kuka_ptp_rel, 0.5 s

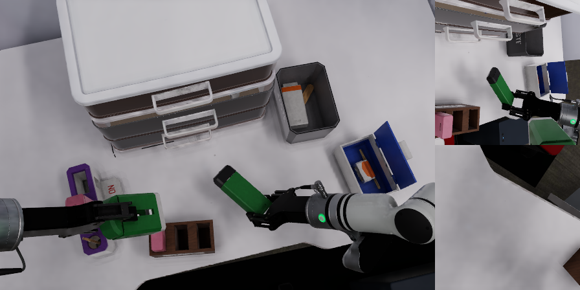R joints -2 108 -116 -96 50 55 -194, 267 -82 97, 26 55 -79, -55 76 34, 44. L joints -24 -59 96 101 -118 -79 -28, 262 138 364, -1 -71 -71, -1 -71 71, 33. Camera 159 27 978, 27 -6 -96, -21 -98 0

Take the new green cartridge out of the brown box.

R: PTP_REL {A1 -0.63, A2 1.01, A3 -1.62, A4 2.82, A5 -9.47, A6 -1.27, A7 -19.16}
R: GRIP(0.0)
L: GRIP(0.0)
